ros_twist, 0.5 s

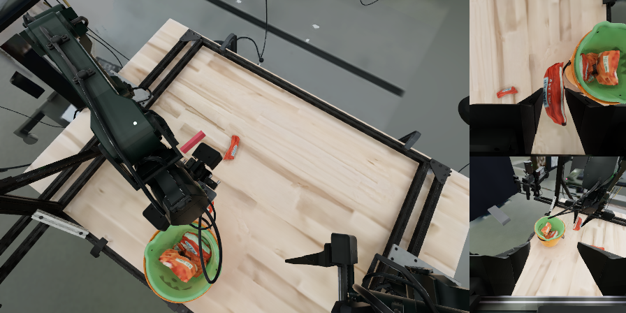R -154 -148 327, -36 72 -60, 89 45 -1, 79. L -109 77 187, -2 -29 -96, -100 6 0, 32. Camera -119 -28 703, 24 16 -96, 54 -84 0

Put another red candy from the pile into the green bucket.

right_twist: {linear: {x: 0.000, y: 0.000, z: 0.000}, angular: {x: 0.00, y: 0.00, z: 0.00}}
right_gripper: {position: 0.080}
left_twist: {linear: {x: -0.128, y: -0.059, z: -0.010}, angular: {x: 0.06, y: 0.01, z: 0.00}}
left_gripper: {position: 0.001}
